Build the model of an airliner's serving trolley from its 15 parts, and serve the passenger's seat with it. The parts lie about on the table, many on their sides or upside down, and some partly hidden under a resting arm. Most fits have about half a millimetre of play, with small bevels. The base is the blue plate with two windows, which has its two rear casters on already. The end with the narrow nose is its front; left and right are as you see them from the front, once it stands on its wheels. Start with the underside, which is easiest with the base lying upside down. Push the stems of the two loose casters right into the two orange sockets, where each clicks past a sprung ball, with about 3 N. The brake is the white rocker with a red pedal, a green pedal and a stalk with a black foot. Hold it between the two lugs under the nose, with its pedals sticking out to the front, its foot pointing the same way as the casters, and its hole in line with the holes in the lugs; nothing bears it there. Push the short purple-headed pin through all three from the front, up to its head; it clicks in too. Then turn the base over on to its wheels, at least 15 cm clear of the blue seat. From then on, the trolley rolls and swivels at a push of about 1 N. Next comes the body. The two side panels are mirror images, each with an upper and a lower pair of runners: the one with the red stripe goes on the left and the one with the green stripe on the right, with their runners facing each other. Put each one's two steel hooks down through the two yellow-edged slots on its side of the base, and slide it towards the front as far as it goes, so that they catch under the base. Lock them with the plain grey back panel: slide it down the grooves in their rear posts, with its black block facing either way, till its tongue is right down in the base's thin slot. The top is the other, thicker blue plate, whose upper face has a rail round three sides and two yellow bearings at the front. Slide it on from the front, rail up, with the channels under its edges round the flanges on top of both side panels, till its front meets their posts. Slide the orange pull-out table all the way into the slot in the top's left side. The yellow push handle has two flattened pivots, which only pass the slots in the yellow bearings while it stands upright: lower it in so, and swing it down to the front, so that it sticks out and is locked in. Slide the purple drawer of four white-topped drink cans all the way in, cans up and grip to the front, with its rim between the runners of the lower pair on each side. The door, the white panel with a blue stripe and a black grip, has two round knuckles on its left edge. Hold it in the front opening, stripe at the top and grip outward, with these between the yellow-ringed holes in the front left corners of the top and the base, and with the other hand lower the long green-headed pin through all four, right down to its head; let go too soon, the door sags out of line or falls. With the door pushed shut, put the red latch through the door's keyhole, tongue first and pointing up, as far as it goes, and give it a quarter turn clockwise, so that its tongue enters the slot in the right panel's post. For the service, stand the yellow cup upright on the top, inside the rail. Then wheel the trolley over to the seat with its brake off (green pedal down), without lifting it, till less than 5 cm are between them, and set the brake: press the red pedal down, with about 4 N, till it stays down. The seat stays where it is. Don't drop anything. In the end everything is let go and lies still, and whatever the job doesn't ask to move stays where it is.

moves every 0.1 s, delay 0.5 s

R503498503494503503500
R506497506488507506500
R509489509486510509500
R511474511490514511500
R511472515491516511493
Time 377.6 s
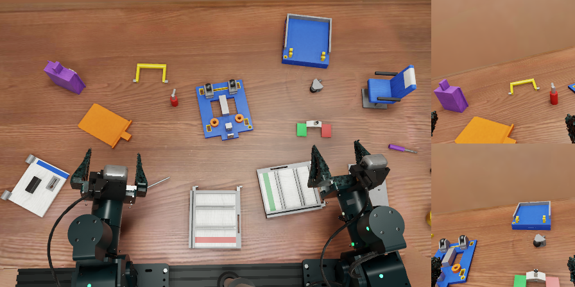C571 R561677310482507598597519516089 L449679307502508600597525496090

R511475517490517511493
R512478520490519510494
R511478523491520509500
R509479526492521508500
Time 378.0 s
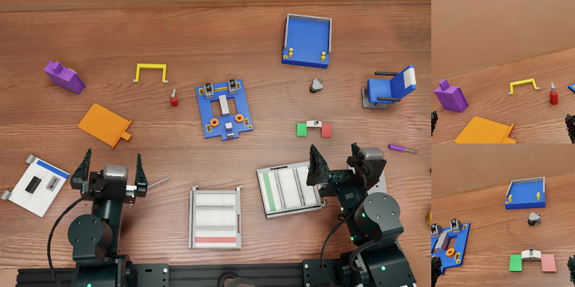C571 R562682312487525596597524507089 L449679307502508600597525496090

R509480528493522507500
R507484531494523505494
R506485534495523504494
R504489537496524502495
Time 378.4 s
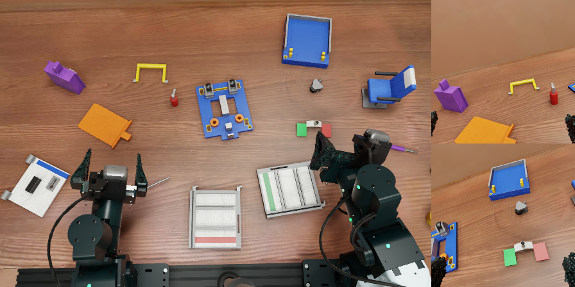C571 R565680316498543590595530488081 L449679307502508600597525496090

R503492538497525500500
R500497539499525498500
R499500540500525496500
R500495530503519497500
